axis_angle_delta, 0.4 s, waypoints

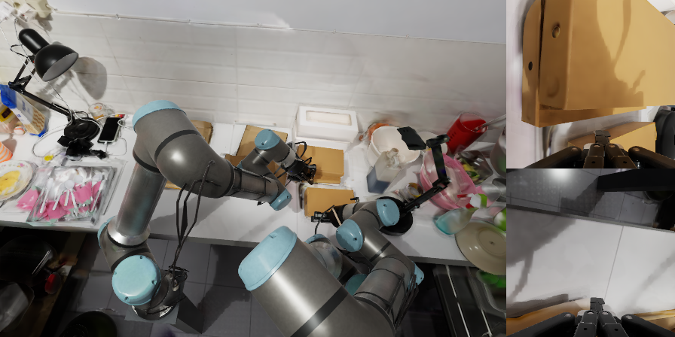R 298 -219 53, 27 49 -83, -15 87 47, 0. L 453 -210 70, 0 -64 -77, 0 -77 64, 0. Camera -165 -1 1015, 57 2 -82, 7 -100 2

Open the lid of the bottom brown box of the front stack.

right position: 0.0 0.1 -1.4; rotation: -0.97 0.15 -0.21 0.9
left position: 0.4 0.0 -1.1; rotation: 0.50 -0.31 0.81 0.1; gripper: 0.0
